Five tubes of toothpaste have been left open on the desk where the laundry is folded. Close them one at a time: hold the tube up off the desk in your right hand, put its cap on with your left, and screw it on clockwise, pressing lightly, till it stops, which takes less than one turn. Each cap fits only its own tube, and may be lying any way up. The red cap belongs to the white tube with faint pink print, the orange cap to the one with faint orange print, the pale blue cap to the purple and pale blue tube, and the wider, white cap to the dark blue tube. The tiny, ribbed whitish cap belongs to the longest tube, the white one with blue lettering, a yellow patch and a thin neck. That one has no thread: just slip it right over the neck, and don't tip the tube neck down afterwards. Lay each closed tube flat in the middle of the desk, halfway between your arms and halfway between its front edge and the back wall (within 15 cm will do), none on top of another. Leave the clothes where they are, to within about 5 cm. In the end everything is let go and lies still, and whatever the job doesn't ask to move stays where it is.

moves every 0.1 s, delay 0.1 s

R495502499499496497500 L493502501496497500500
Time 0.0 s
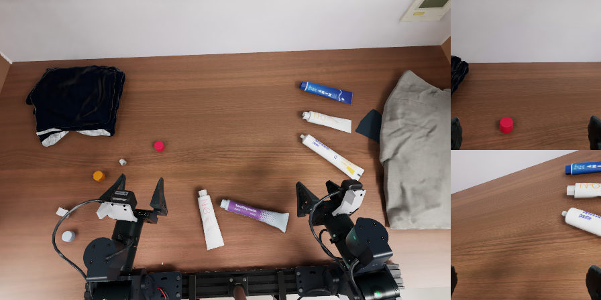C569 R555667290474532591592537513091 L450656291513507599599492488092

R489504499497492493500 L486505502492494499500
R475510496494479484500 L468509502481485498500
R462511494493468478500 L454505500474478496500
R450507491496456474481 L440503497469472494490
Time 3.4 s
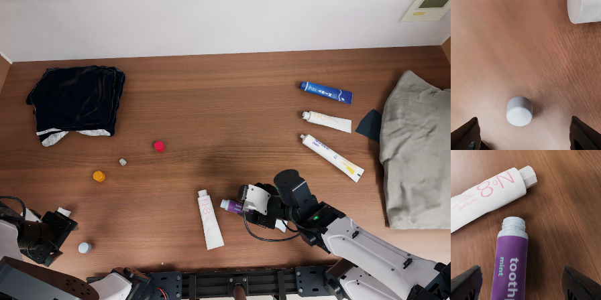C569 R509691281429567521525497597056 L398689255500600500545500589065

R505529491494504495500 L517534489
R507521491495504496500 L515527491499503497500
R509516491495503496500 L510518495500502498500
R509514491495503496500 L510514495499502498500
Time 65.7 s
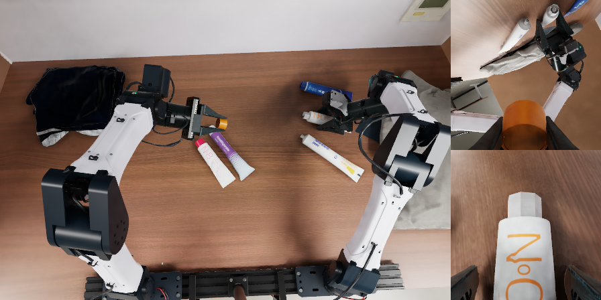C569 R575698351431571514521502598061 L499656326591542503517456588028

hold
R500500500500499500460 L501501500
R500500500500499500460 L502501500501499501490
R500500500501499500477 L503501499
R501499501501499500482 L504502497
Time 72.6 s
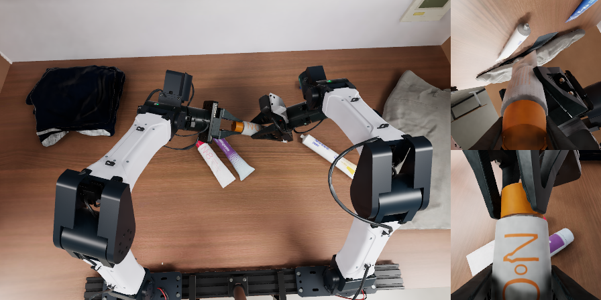C569 R517666327411545491494508599037 L509660326589546506517456588028

R500502500 L507503501
R500502499 L507503500
R500502499 L507503500
L507503500
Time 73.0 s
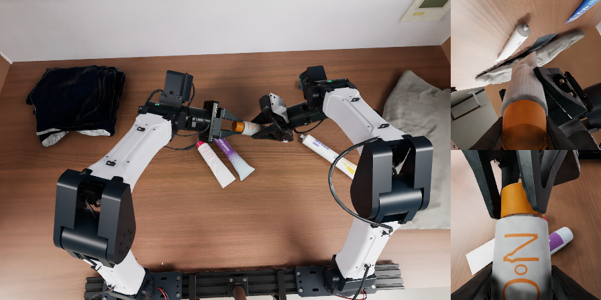C569 R517666327411545491494508599037 L509660326589546507516456588028

L506503500
L506503500
L506503500499503499490
L506503500
L506501500
R498499499 L505499500
R497497499 L504498500
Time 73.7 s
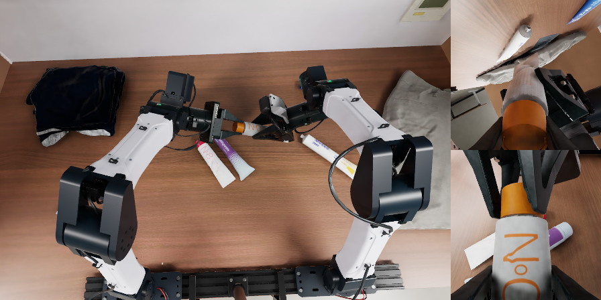C569 R518668327412547491494507600037 L510662326589546505517457589028

R497497499 L504497500
R497497499 L504497500
R497497499 L504497501
R497497499 L504497500
R497497499 L504497500508506498490
R497496499 L504498500515510497490
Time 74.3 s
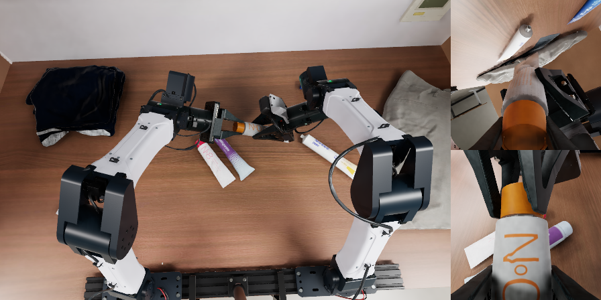C569 R518668327413548491494507600037 L510662326589546505517457588028

R497496499 L505498499521513495490
R497496499 L505498499524515494490
R496496499500499503490 L503497499526515495490
R494496498500499503490 L502497498527515497490
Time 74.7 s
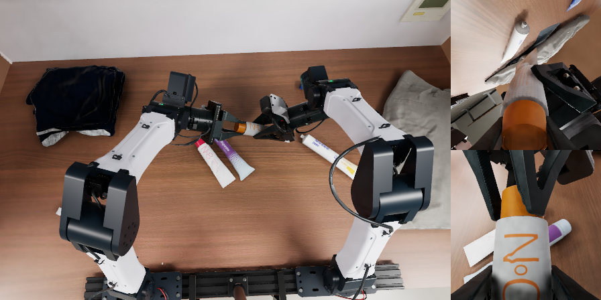C569 R519668327413549492495507600037 L511663326591542503526439575028

R494495498500499503490 L501497498528514497490
R494495498499499503490 L502496498529514497490
R494495497499499503490 L501496498529514498490
R493495497499498503490 L501497498529514498490
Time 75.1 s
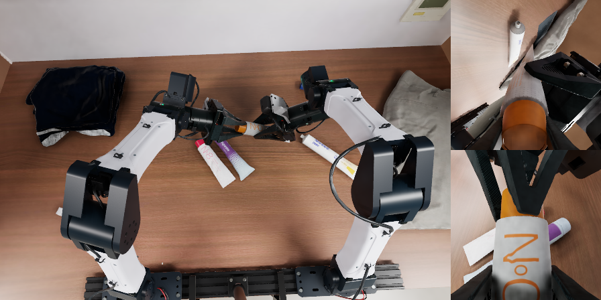C569 R519668327413549492495508600037 L511663326591542502533425557028

R493495497500498503490 L501497498529514498490
R493495498500498503490 L501497498529514498490
R493495498500498503490 L501497498529514498490
R492495498500498503490 L501497498530514498490
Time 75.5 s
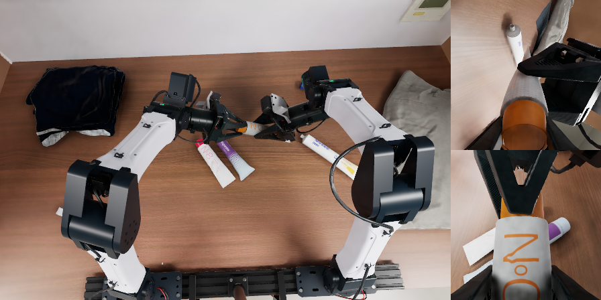C569 R519668327413549492495508600037 L511663326591542502539412528028

R492495497500498503490 L501497498530514498490
R492495497500498503490 L501497497530514497490
R492495497500498503490 L501497497530514497490
R492495497500498503490 L500497497530514498490
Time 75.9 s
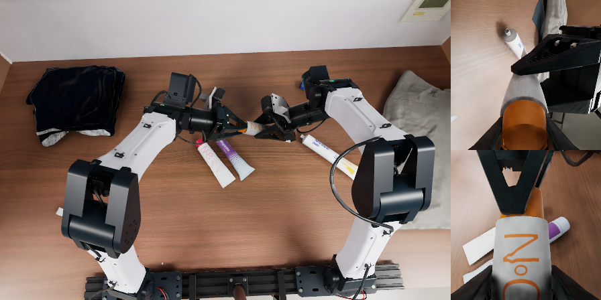C569 R519668327413549492495508600037 L511664326591541502541409503028

R491494497500498504490 L500496497530514498490
R491495497500498504490 L500495498531514497490
R491495497499498504490 L500496498531514497490
R492495496499498503490 L501496498532515497490
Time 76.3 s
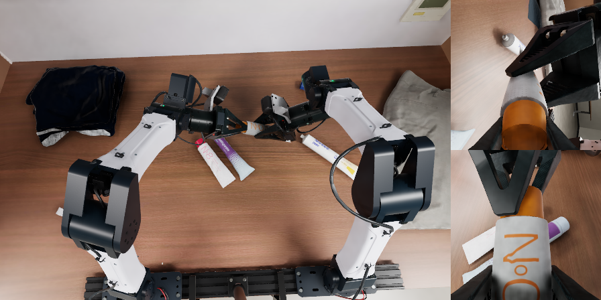C569 R520668328413549492495507600037 L511664326591541503541412477028

R491494497499498504490 L500500500500500500490
R491494496497499504490 L500500500500500500490
R491494496497499504490
R491494496497499504490
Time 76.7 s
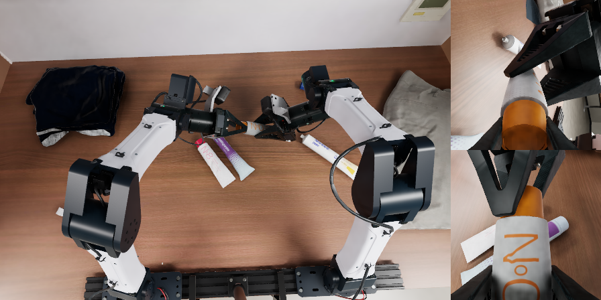C569 R520668328413549493495505600037 L511664326591541502540414469028

R491494497498499504490
R491494497498499504490 L500500500507504500490
R491494497498499504490 L499500500515508500490
R491494496498499504490 L499500500522512500490
R492493497497499505490 L500500500500500500490
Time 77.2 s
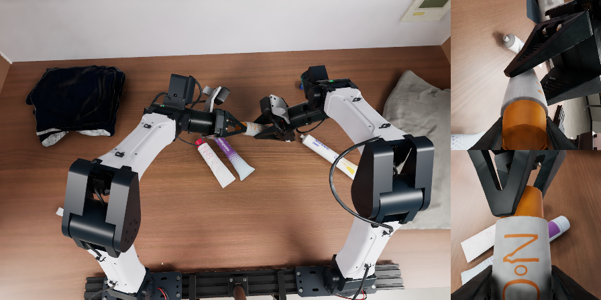C569 R519669327414550492494505600037 L511665326591542502540414468028

R494492497497500505490 L500500500500500500490
R494491498497500506490
R493492497497499506490
R493492497497499506490
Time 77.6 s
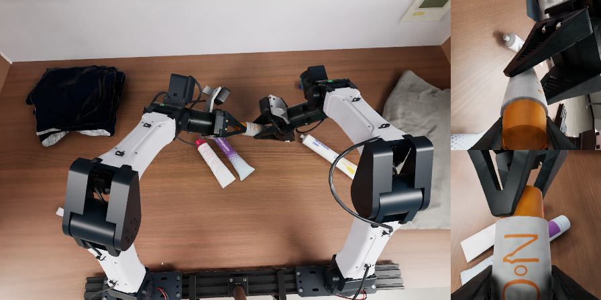C569 R519669327414551492494505600037 L511665326591542501540414467028

R493491498498499506490 L500500500500500500520
R493492498498499506490 L500500500500500500520
R494492499498500505490 L499500500500500500513
R502496504500502503490 L495500503
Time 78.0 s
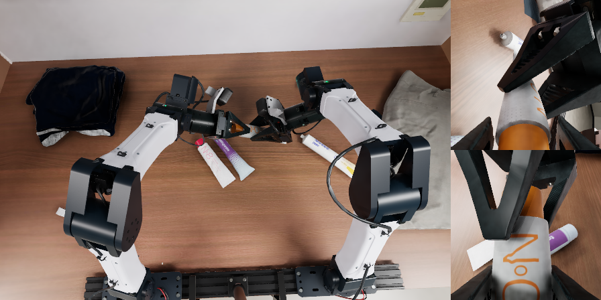C569 R515667325412546488490508599037 L513665325591541500539414466047

R508500507 L493500504
R509501507 L494500503
R508502505 L495500502
R505502504 L496500502
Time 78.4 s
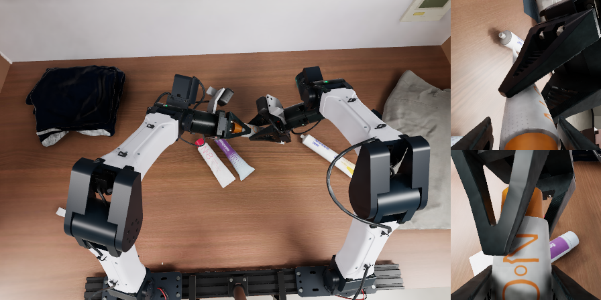C569 R516666325411544489492508599037 L513665325591541500539414466047

R502502502 L492499502
R501502501 L490497501
R501502501 L470494505503498501500
L452491510507497502500
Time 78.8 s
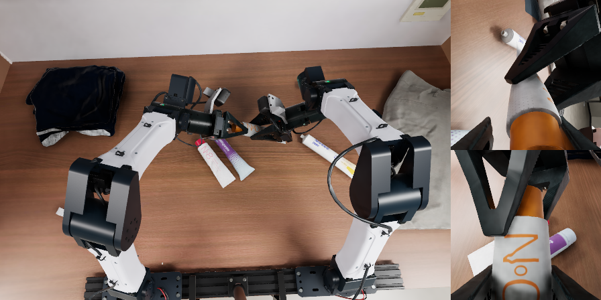C569 R516667326411545490493508599037 L510665325591541499539413469047

R498508500499502495490 L430497518514494504500
R496514500497503491490 L417504526521491506500
R492530500492513481490 L411512523524490509507
R488545501490521472490 L415516514523493511507
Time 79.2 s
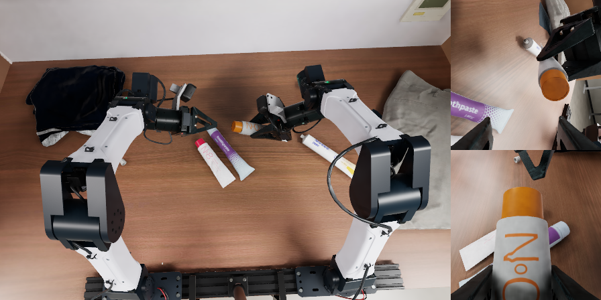C569 R516671329414552495498506600037 L483665332589543515545418466051

R486545504487536470490 L418520502521494513508
R490535513490549471490 L417524496520494514505
R496521521493562481490 L417528487518495515505
R500514525496569490490 L419529480516495516500
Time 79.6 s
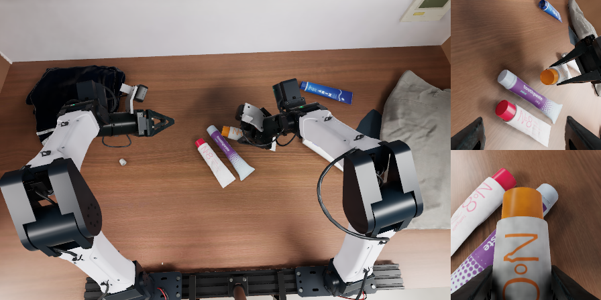C569 R508686333433571520534506594037 L453669334581547535558431457060

R506522519497561497490 L421530473515496516506
R511531514497550502490 L423531467514496517505
R515530508497534501490 L427532459513497517506
R514529503496521499490 L430531454512497518500
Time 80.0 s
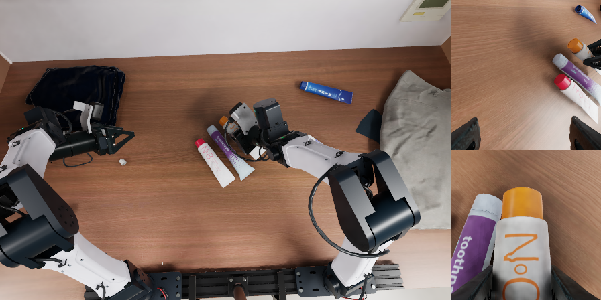C569 R507691338447570548572506569037 L427674328571551549571446454066

R510523499497512497490 L435530447511498518500
R506514498499506497490 L439529442510498518500
R503507498501504497490 L446528435509499519500
R502505498501503497490 L451527431509499519500
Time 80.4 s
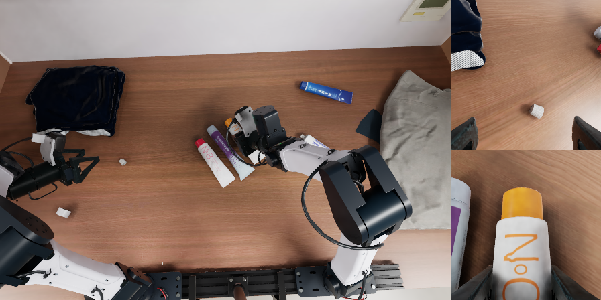C569 R509697339453572552580509560037 L401680312556554563583465457069

R502505498501502497490 L459526426508500520500
R502505498501502497490 L464525423508500520500
R502505498500502497490 L477523429506501519500
R501504498 L486520438505502517500
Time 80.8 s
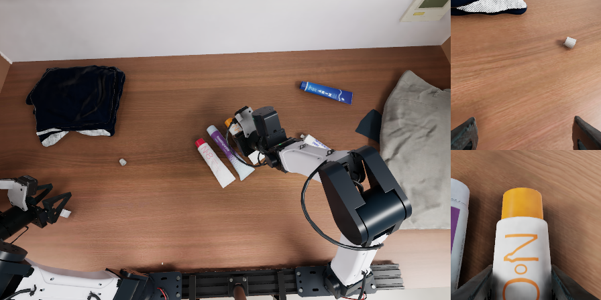C569 R509698339454572553580508559037 L383685288539557572592485463069

R501503499 L498515457503504512500
R502502499 L505512473502505508500
R501502499 L510510487500505504500
R501502499 L512509493499504500500
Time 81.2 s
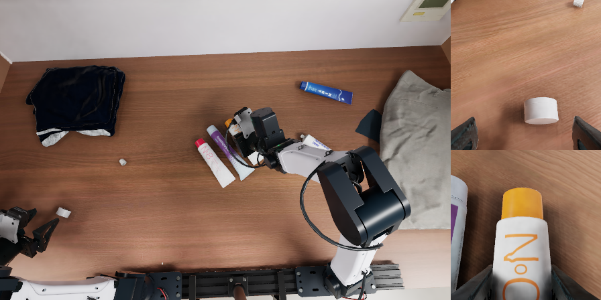C569 R509698338456572553581507559037 L377688274529558576593502462069

L512508496498503498500
L512508496498502497500
L511508496498502496500
L512508496498501496500
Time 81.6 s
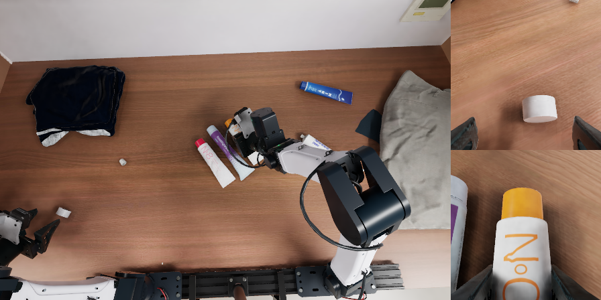C569 R509698338456572553581507559037 L378688274530558575592503461069

L509507497498501497500
L505504498
hold
hold
